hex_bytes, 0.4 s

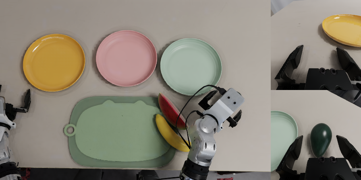R 276 887 235, 61 52 60, 70 0 -71, 82. L -378 916 281, 9 25 96, 99 12 -12, 82. Camera 932, 0 96 29, 100 0 0

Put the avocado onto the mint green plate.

7AC7FC894800800800000800800800800800800000
